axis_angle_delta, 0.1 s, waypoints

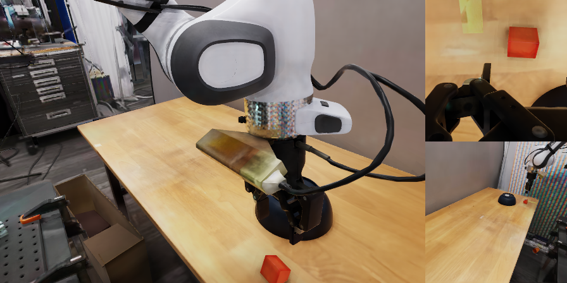R 519 -295 113, -1 -9 -100, 1 100 -9, 70. Camera 274 -529 443, 44 77 -46, 85 -52 -6

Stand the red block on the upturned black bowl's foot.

position: 0.1 -0.7 -1.8; rotation: 0.99 -0.10 0.05 4.3; gripper: 7.0
